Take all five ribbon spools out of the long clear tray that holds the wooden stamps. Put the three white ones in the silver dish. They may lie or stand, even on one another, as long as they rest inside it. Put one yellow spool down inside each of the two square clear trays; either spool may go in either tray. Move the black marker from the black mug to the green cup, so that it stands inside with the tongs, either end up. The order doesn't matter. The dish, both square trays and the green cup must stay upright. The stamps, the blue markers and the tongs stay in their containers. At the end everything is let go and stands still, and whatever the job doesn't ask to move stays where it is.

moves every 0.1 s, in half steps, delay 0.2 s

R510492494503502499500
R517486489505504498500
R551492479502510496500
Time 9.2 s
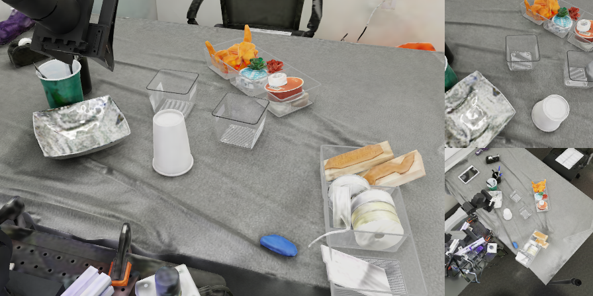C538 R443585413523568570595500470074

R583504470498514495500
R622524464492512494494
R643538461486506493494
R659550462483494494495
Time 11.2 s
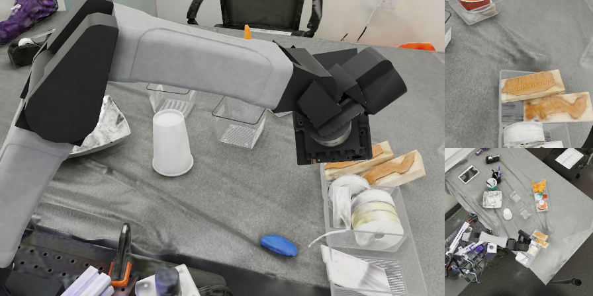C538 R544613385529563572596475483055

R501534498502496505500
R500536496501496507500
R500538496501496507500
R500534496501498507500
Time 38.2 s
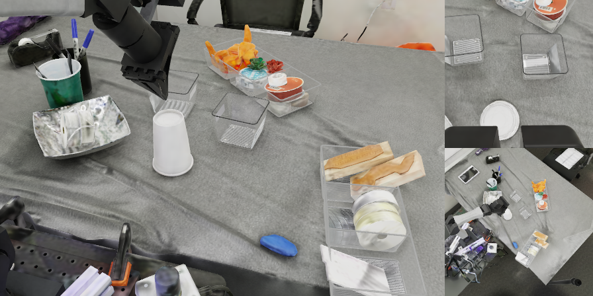C538 R479601412539576552585492447000

R667508428516576495500
R668510431514572494500
R672498435517570489500
R676488437520566483500
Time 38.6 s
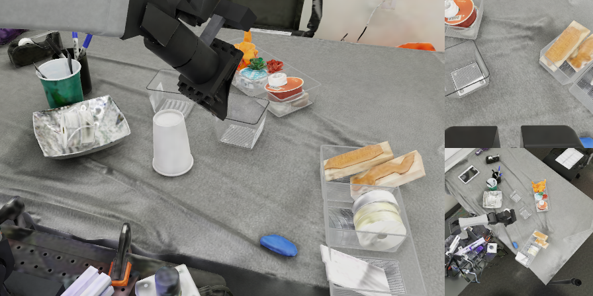C538 R505606399558574535556495418000

R676486437519562480500
R675496435516558481500
R673502434516554481500
R658522437512546486500
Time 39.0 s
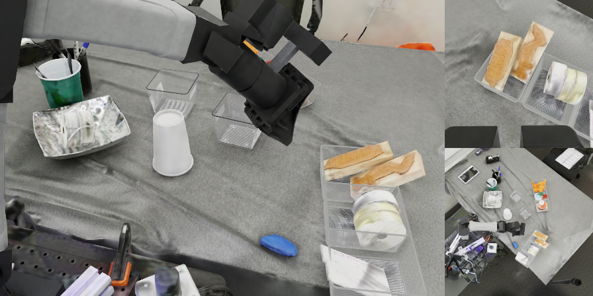C538 R532609388570569519526500403000

R645538440508540488500
R619544451505530491500
R597544460503522495500
R567528474503514495500
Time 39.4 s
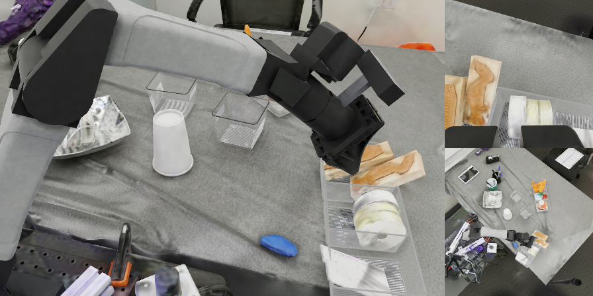C538 R555619378575566505504503400000

R549508483501510494500
R531490491502506492500
R522480496502504492500
R518480496501504494500
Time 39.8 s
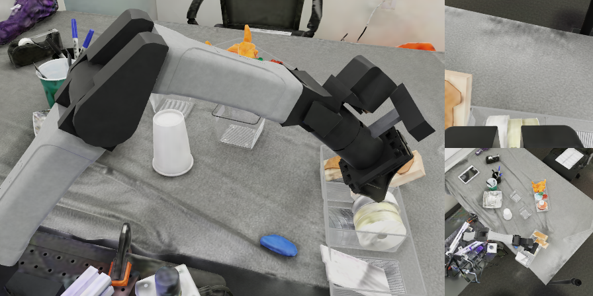C538 R563626375575566501499503400000

R515482497501504494500
R513482496500502496500
R510486494
R510488494
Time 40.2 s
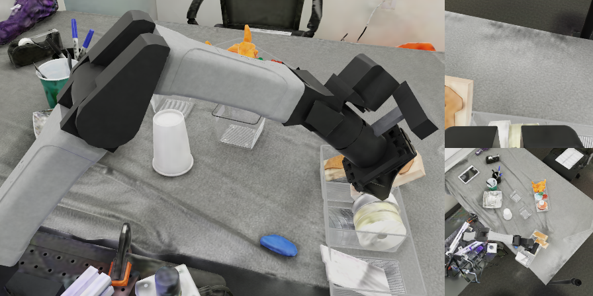C538 R563624375576565502499504400000

R505496494
R501502494
R497508496
R496508498
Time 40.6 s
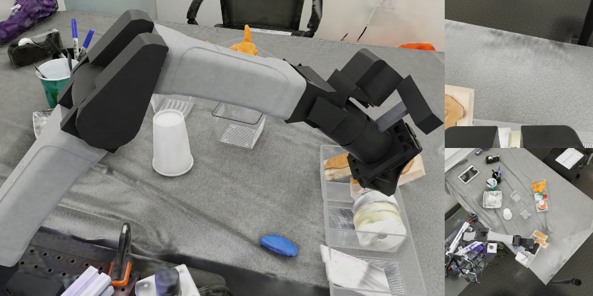C538 R565622374577563501498505400000

R496504500
hold
hold
hold
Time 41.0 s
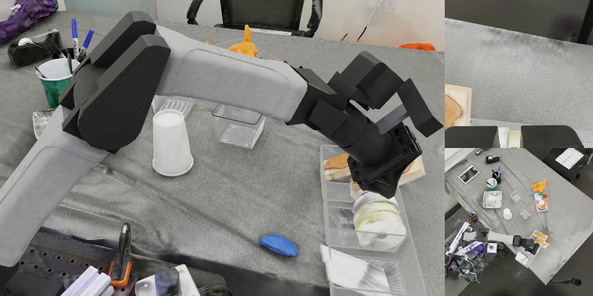C538 R565623374577564501498504400000

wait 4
R500504500
R504506500
R504512500
R504518500499500502500
R502522501
R502524501
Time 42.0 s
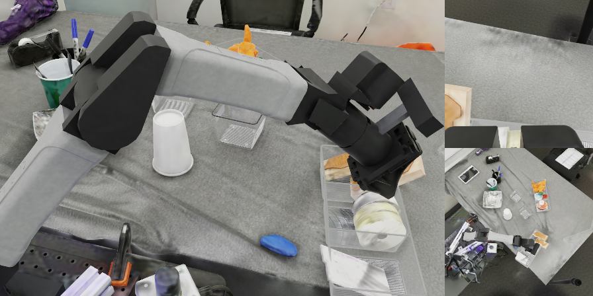C538 R565623374577564501498504400000

R502524501498500504500
R502522501
R500524500
R499524502498500504500
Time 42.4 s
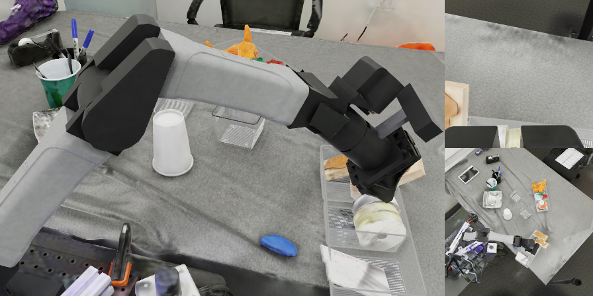C538 R565626374576566500497504400000

R499522502
R499528502
R499530502498500504500
R498530504
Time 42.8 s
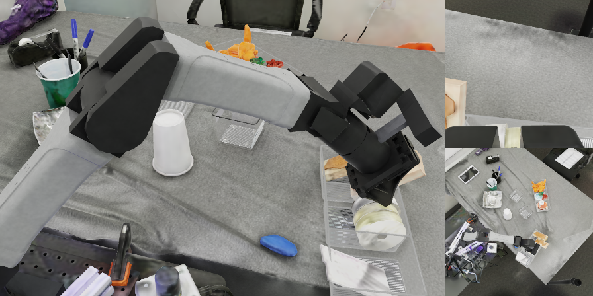C538 R565628374575566500497503400000

R496534503497500505500
R495540504497500505500
R494544504496498507500
R491550504498498508500
R500500500500500500500
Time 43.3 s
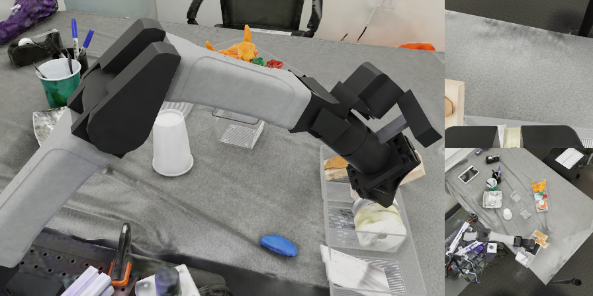C538 R565628374575566499497503400000

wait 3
R496508503
R495514504498498504500
R485514503
R473512504497498505500
R464514504498498508500
R453514503497496510500
R446514500496496512500
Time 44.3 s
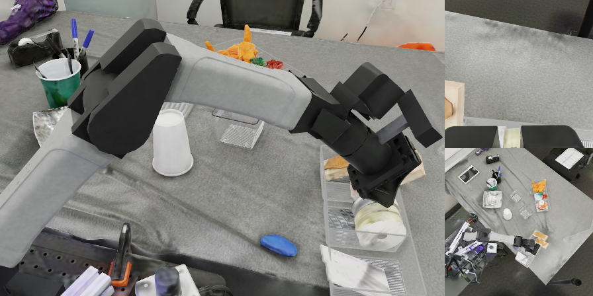C538 R566628374576565499497503400000

R444516500496496512500
R442518504495496513500
R441520506495494513500
R439522505495494513500
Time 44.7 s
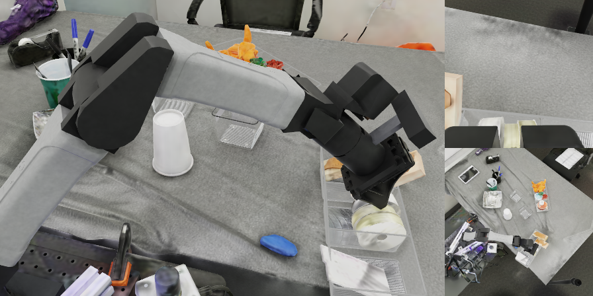C538 R562627373574567499497502400000

R437522504495494513500
R440524503495494513500
R440526503495494513500
R442526504495494513500
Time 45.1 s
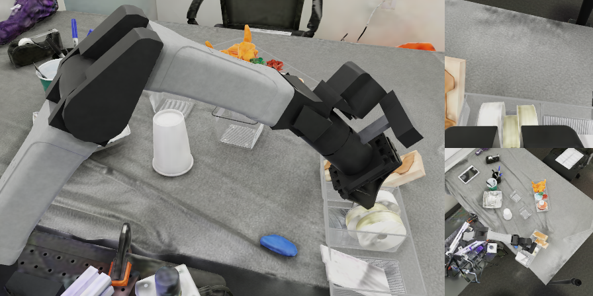C538 R556628373572569499498501400000

R443528502494496515500
R443528502494496515500
R440530503494494515500
R436522503495494513500
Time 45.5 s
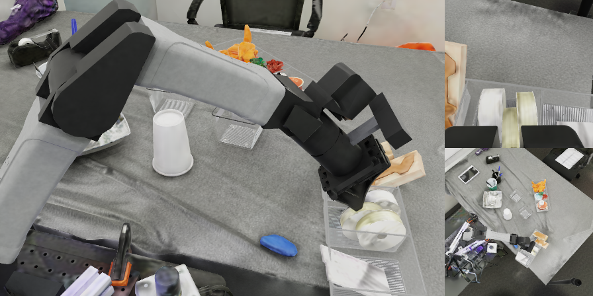C538 R553629373571571499499500400000

R438510502496494512500
R453488503500496504500
R473456504503496495500
R504428509508498484514
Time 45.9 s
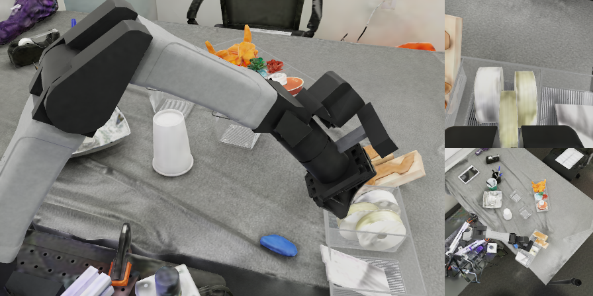C538 R545635372565576497500496400000

R525420508512500477514
R538426506510502476530
R550430508511502474514
R560426506512502472518
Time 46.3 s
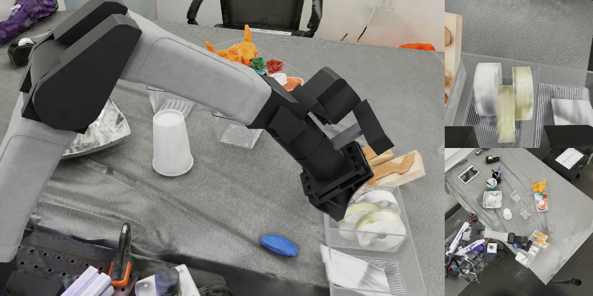C538 R545631372567574498500497400022

R565426504513504471508
R552442504510502476506
R535460507509502482500
R523472507506500488500
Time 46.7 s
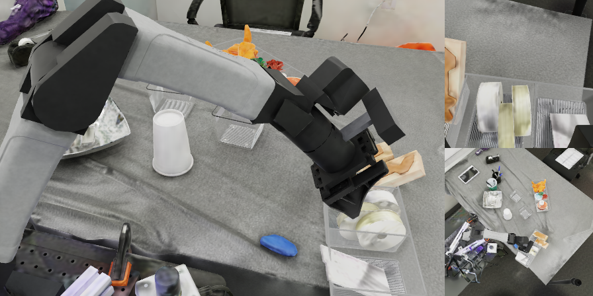C538 R551625371572569499498500400042

R520476508506500488500
R520474508506500488500
R520474508506500488500
R517478506505500489500
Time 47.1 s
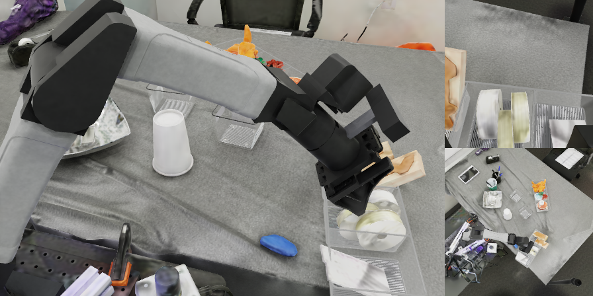C538 R552624371573568499498501400041

R512480506505498491500
R507484504503500495500
R504488502
R500492500
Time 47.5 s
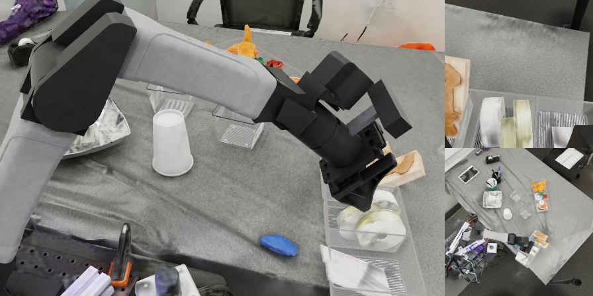C538 R554622372576565500498503400041

R499492502
R499494502
R499494502
R499494502
R500494500
R499496502
R497496501
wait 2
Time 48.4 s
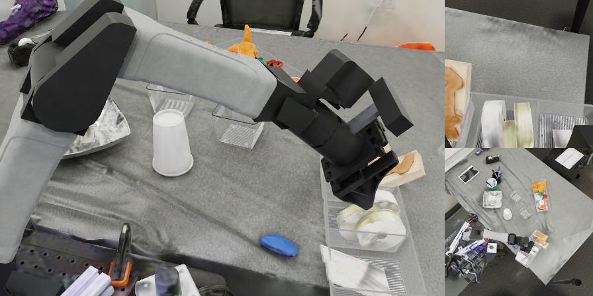C538 R554622372576565500498503400041

hold
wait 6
R498504499
R498506499
R498506499
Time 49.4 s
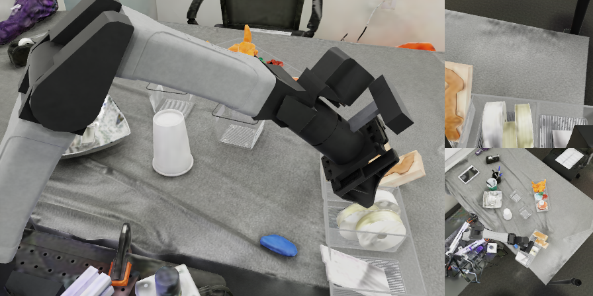C538 R554621372577564501498503400041

R495510504499494502500
R494514508498488504500
R492532512496486507500
R489550512495482511500
R488564510494484512500
R487578507493488514500
R487584503492490516500
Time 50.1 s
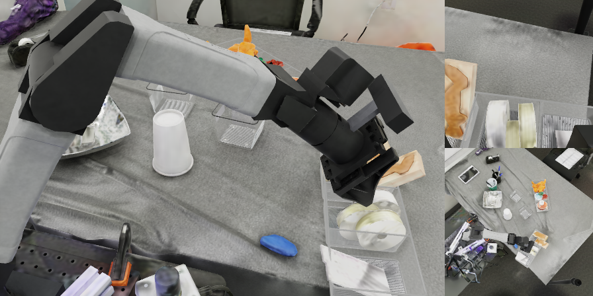C538 R554621374576565504502504400041

R486590502492492516500
R486588502492492516500
R487582500493492514500
R487576500491492513500
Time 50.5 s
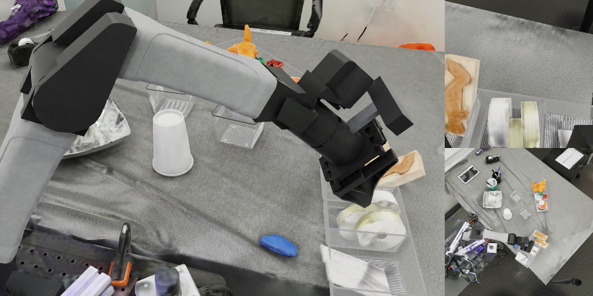C538 R554623374575566505503504400041

R487572500491494513500
R487572498492494512500
R487572498492494512500
R489566499494494512500
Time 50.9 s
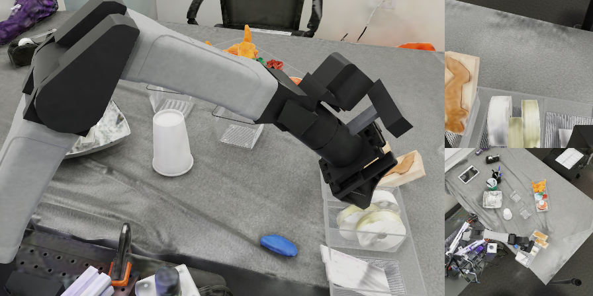C538 R554624374574567505504503400041

R491546500495496509500
R498516504
R501494503
R504488505
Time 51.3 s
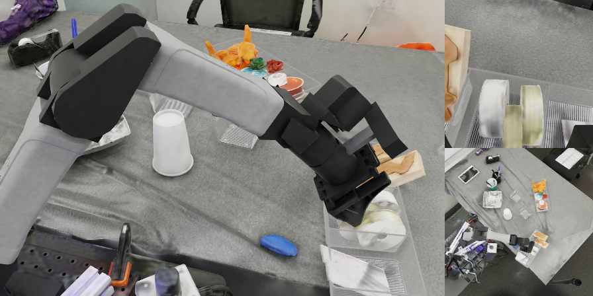C538 R552634373570572504506500400041

R504488505
R504488505
R504488502
R504488502
R504490500
R504490502
R504490502
R504490502
R502490501
R503492499
R502492501
R502492501
R502492501
R502492501
R502492501501500498490
R502492501501500498490
R502492501501500498490
R502492501501500498495
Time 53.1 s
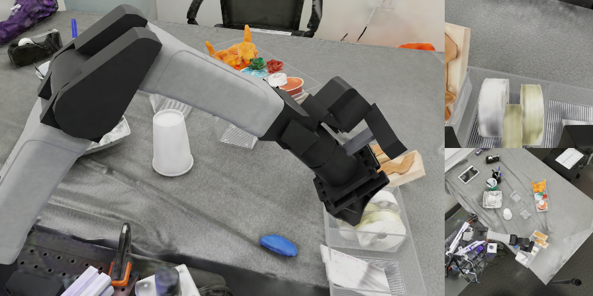C538 R552634374570571504506500400028

R502492501501500498490
R501492498501500498495
R500494500501500498481
R500494500500500500484
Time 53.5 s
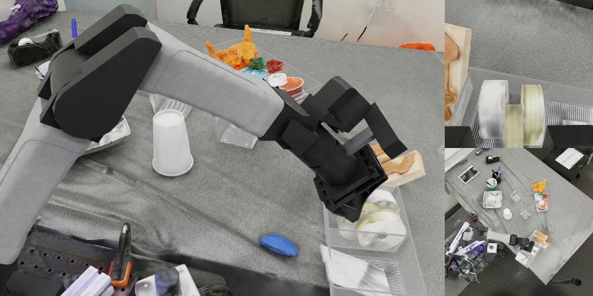C538 R552633374570571505506500400017

R500498500500500500485
R500502500500500500486
R500492500501500498486
R503482499502500496490
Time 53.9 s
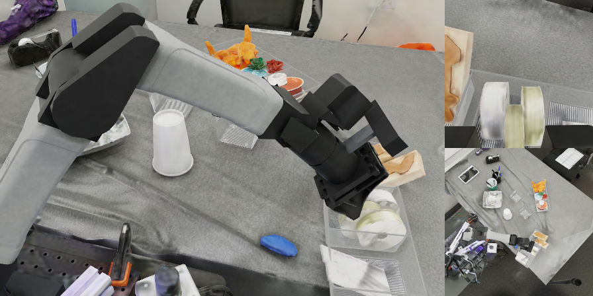C538 R552633374571571505506501400015

R506454501503502490490
R508430502505500487490
R509400500507502481490
R509384496507502477490
R494368508508496475490
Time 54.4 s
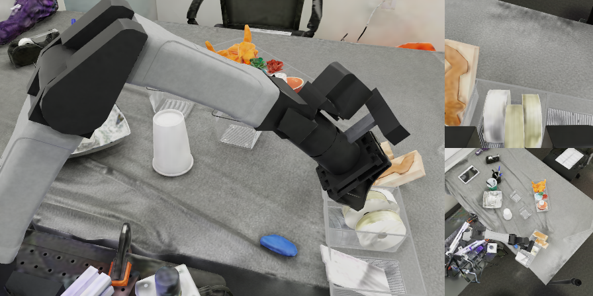C538 R553623374575566507506503400015

R481362520508492475490
R446388553505480482490
R415420587500470491490
R389468621495456502490
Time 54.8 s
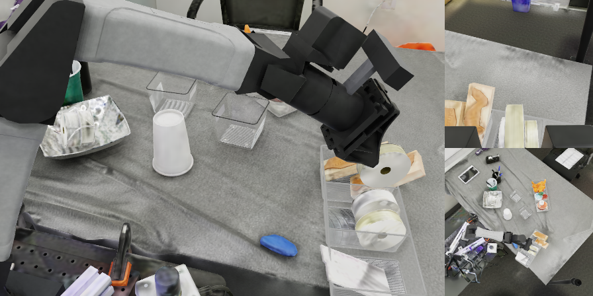C538 R553597375585551511508508401015

R378500633489450508490
R374528624484448514490
R375538613480448517490
R374540611478446516490
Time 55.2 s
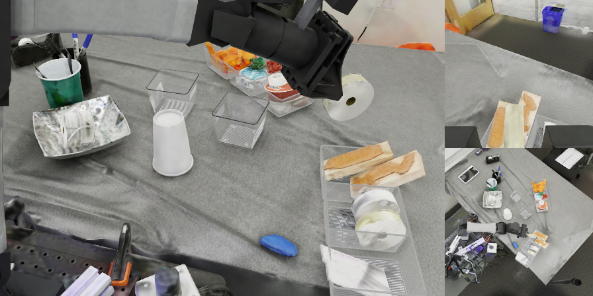C538 R537585398583545532532508406015

R374540611479444514490
R373542612478444513490
R375542613476444512490
R378542615477444511490
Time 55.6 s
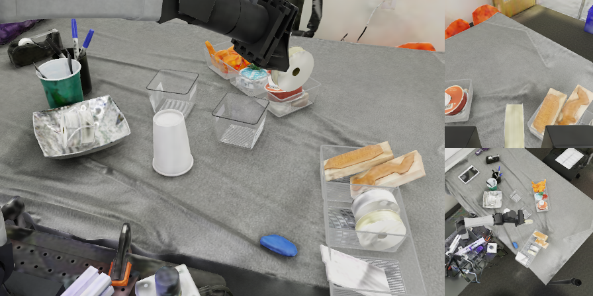C538 R518586418570549552557505418015

R384538621478444507490
R391548626479446505490
R391570626476448508490
R390590623473450509490
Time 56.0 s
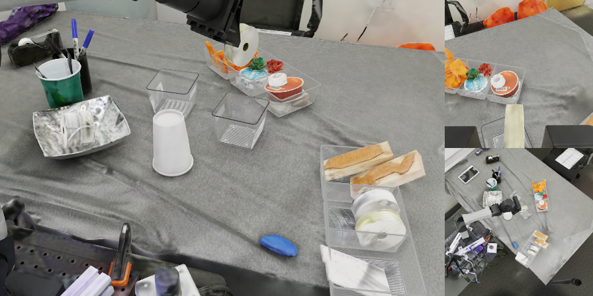C538 R499582438554550568578502437015

R391596622473452509490
R400610613473458509490
R409622604473462509490
R426628583473470509490
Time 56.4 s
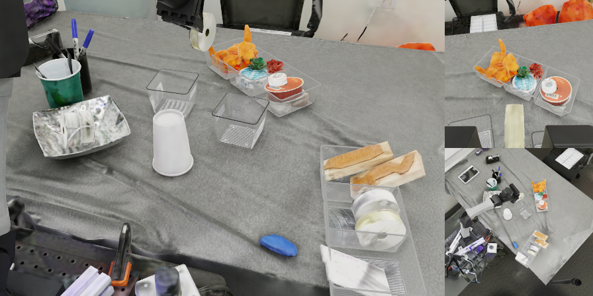C538 R481588459535553577591500458015

R439628566473476509490
R457610541477484506490
R471590526479488505490
R483568511483492503490
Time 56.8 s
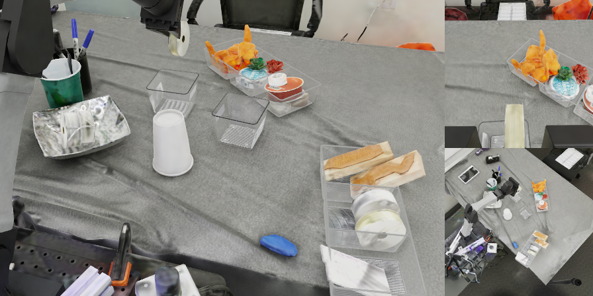C538 R471600472524559577596500471015

R492556507485494503490
R495556502485496503490
R493560501485496503490
R492564498483496503490
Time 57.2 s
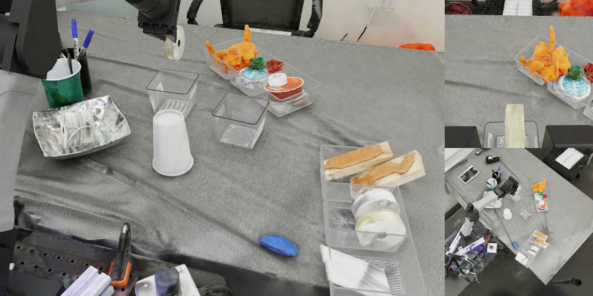C538 R470601474523559578596500472015

R492566498482496504490
R493560496485496503490
R493544496487498503490
R496520495493498501490
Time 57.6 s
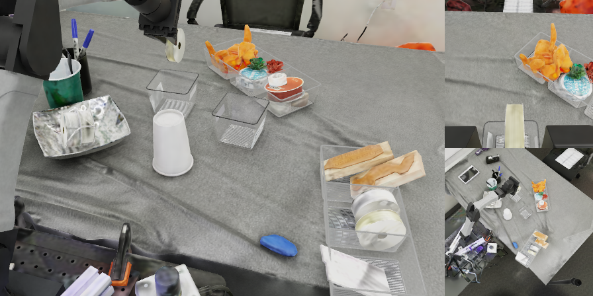C538 R469606474522562575596499473015

hold
R501494503
R503492504
R503492504
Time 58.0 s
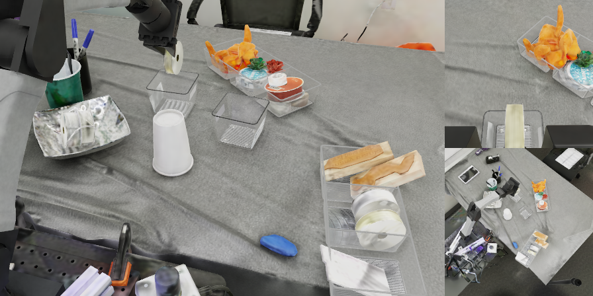C538 R468610473520566573597499474015

R503492504
R503494504
R501496503
hold
hold
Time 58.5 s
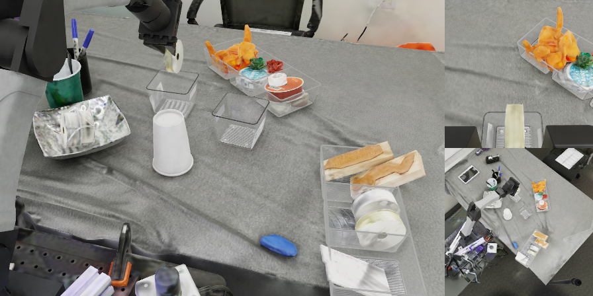C538 R468609473520565573597499474015

R498506504
R497516505499500502490
R497540505494500504490
R495566504489500503490
R495586502486500506490
R495592497483500507490
R496582495486500506490
R498570495488500505490
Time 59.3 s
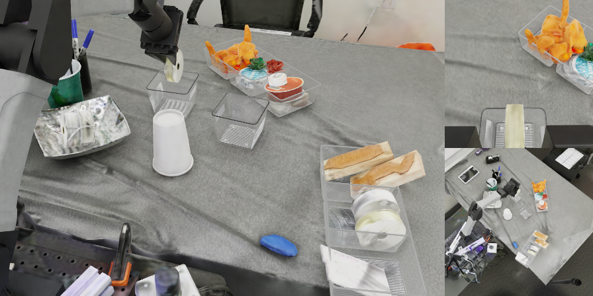C538 R468619474519570569597499474015

R498552495491500504490
R498546495494500504490
R497540496494500504490
R497536496494500504490
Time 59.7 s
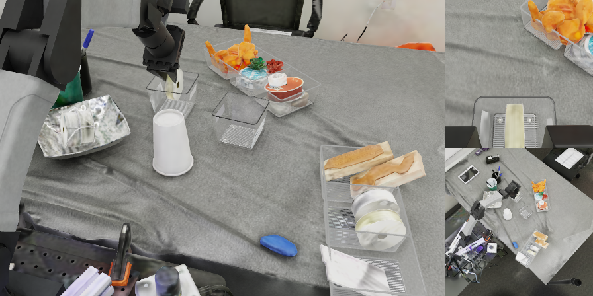C538 R468627473517574565597500474015

R497530496
R499522497
R499512497
R498508499
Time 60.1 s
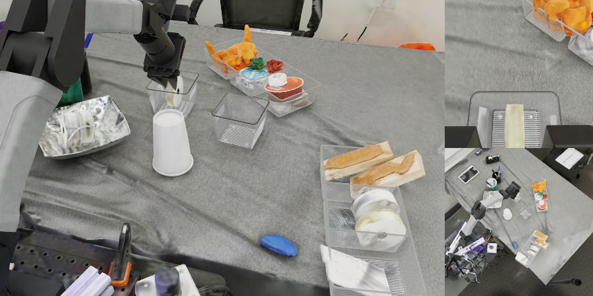C538 R468631473517576563597500475015

R500508500
R501508498
R501508498
R501508498
R501506498
R501506498
hold
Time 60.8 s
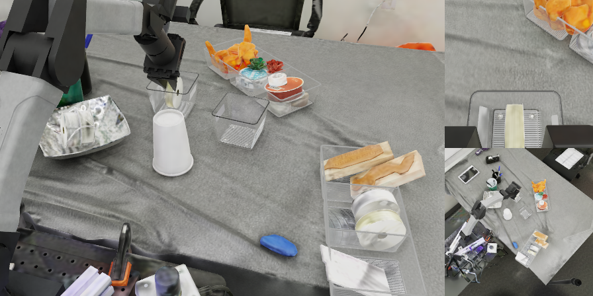C538 R467632473516576563597500475015

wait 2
R500500500500502500515
R500500500500502500515
R500500500500502500515
hold
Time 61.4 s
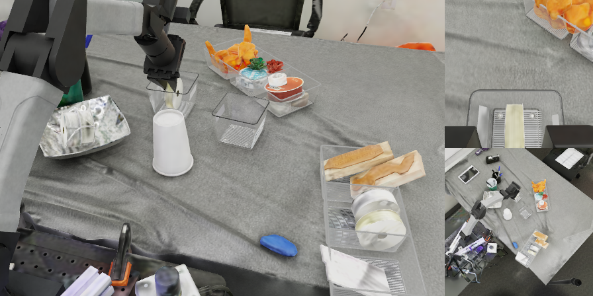C538 R467632473516576563597501475032

R502490501503502499500
R502478501505502498500
R502444505511502497500
R504412509517502493500
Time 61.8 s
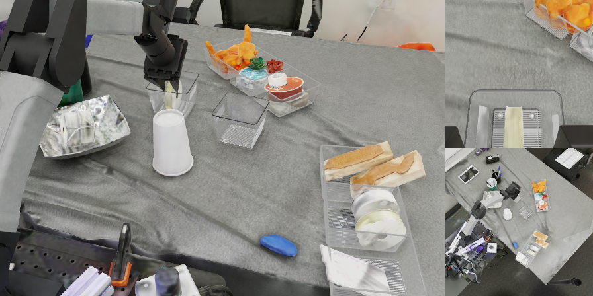C538 R467632473516576563597501475030

R513362502525504490500
R522314493533508488500
R555298454534520486500
R585312418531530489500
R621364382521544490500
R643414364512552495500
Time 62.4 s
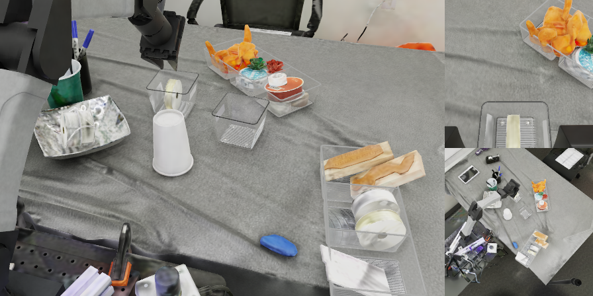C538 R470610470521567571596500472030

R644456354506556496505
R634472353504558497505
R626470355506558496505
R626458360508560493500
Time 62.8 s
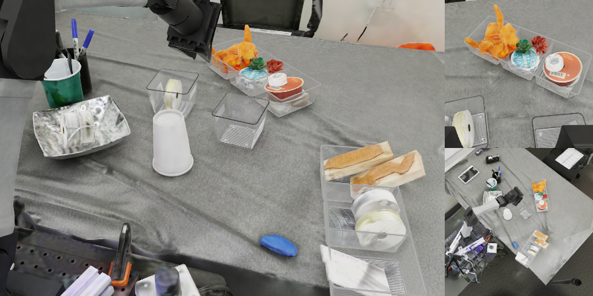C538 R492604448538566565586501448035

R630454360512562490500
R632456356513564488500
R629466353510564489500
R627474352510564489500
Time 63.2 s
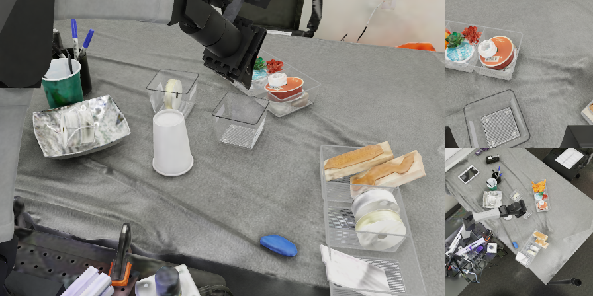C538 R512605427555566552568502426035

R625478353508562488500
R624486354507560490500
R624502354505558491500
R625516357504556493500
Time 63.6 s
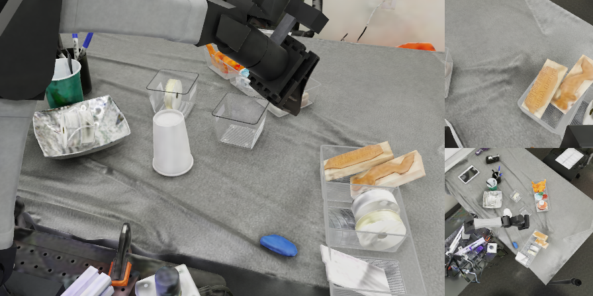C538 R532604405569563535543503410035

R622540371500550496500
R614552383499546497500
R596550405499536497500
R580544422499530497500
